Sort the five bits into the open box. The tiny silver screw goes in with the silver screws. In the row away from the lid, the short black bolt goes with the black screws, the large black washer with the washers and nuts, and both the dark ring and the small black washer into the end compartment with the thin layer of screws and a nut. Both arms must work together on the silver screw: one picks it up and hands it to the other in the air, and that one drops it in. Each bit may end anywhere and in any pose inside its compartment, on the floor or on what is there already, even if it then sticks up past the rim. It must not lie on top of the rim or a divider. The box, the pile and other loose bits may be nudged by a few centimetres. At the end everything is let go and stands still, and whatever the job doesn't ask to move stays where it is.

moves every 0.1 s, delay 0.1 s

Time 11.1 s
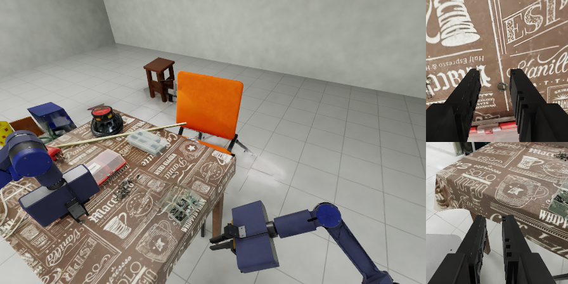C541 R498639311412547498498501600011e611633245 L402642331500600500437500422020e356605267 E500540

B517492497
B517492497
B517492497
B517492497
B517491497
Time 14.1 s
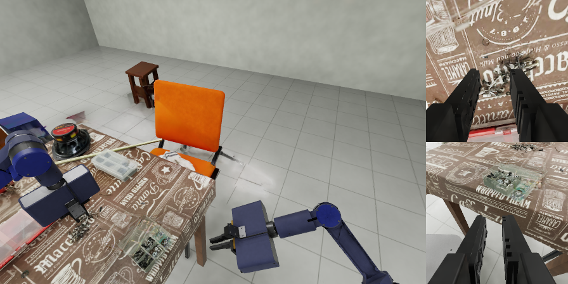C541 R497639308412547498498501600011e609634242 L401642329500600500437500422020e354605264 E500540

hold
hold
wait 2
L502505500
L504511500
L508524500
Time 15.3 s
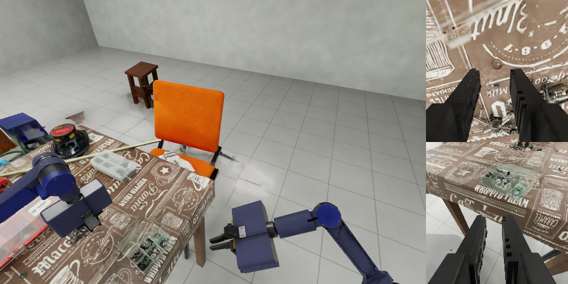C541 R496639308412547497497501600011e609634242 L404659328500600499437499423020e357610260 E500540

L500505500
hold
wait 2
L500501500
L500502500
L500502500
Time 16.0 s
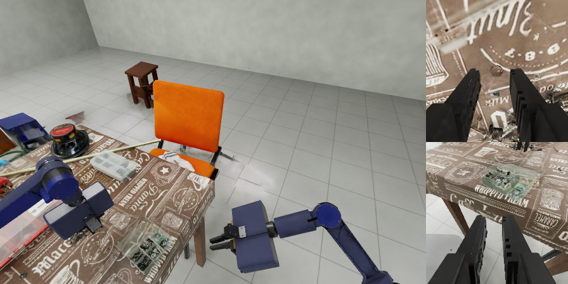C541 R496639308412547497497501600011e609634242 L404661328500600500437499423019e357611259 E500540

L500502500
L500502500
L500503500
L500503500
L500502500499500499500
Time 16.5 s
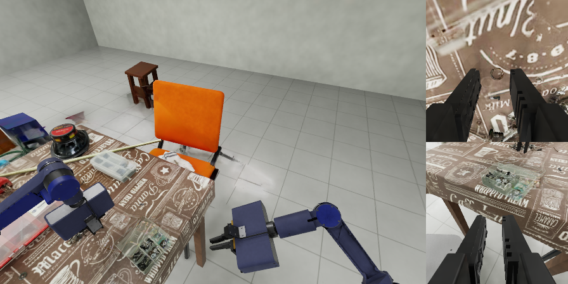C541 R496639308412547497497501600011e609634242 L404662328500600500437499423020e357611259 E500540

L500502500
L500502500
L500502500
L500502500
L500503500
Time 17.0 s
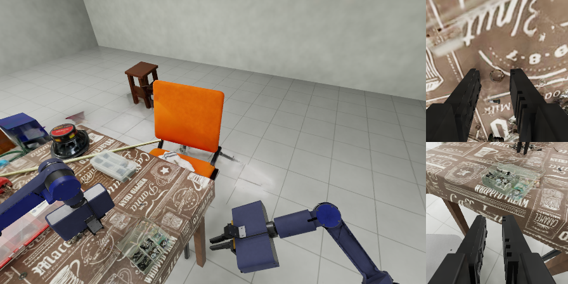C541 R496639308412547497497501600011e609634242 L404663328500600499437499423020e358612259 E500540

L500503500
L500502499
L499502499
L500502500
L500500500
L500500500
L500500500
L500499499
L500498499
hold
L500500500500500500486
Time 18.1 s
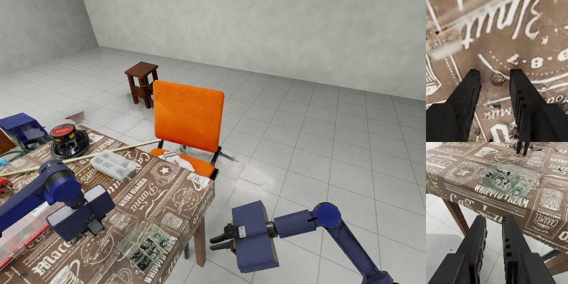C541 R496639308412547497497501600011e609634242 L404664328501600499437500423019e358612258 E500540

L500500500500500500486
L500500500500500500495
hold
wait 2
L499494500
L499488500
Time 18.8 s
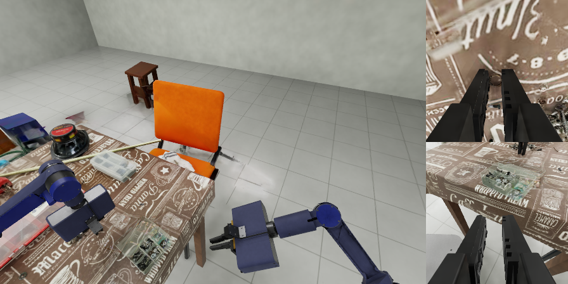C541 R496639308412547497497501600011e609634242 L404664328500600498436499423008e358612259 E500540

L504476499
L508465499
L532472496500509500500
L555484491500518500500
L565492489501521500500
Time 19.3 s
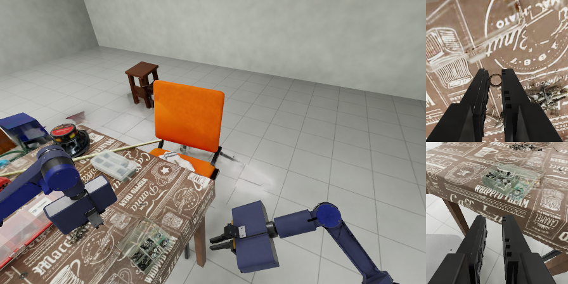C541 R496639308412547497497501600011e609634242 L417651326500600498427499431008e364609265 E500540

L564496489501522500500
L564497489500522500500
L564497489500521500500
L559498490500520500500
L552498491500518499500
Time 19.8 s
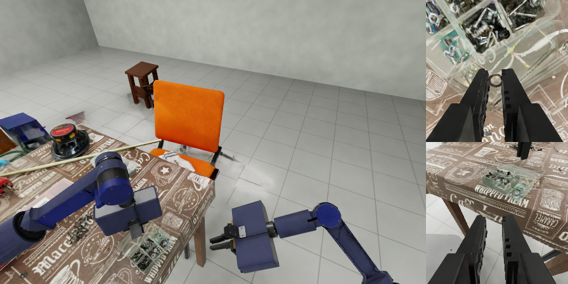C541 R496639308412547497497501600011e609634242 L449650320499600499406499465008e383608272 E500540

L537505493500513499500
L525512495501510500500
L512512498500507500500
L504510500500504500500
L500505500
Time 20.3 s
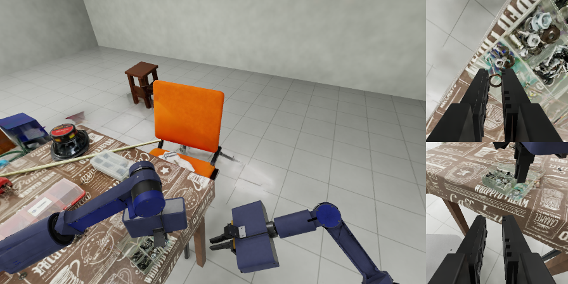C541 R496639308412547497497501600011e609634242 L461654318500600499402500482008e392607274 E500540

hold
hold
hold
hold
L500500500500500500508
L500500500500500500508
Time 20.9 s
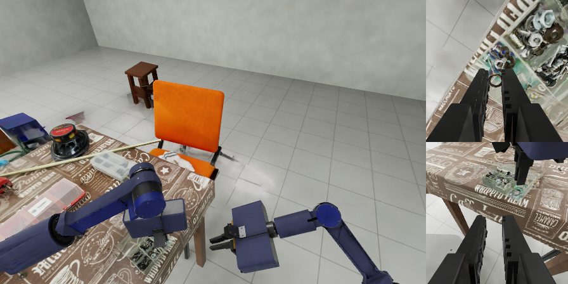C541 R496639308412547497497501600011e609634242 L461654318500600499402500482011e391608274 E500540

L500500500500500500505
hold
hold
hold
L497496501500502500500
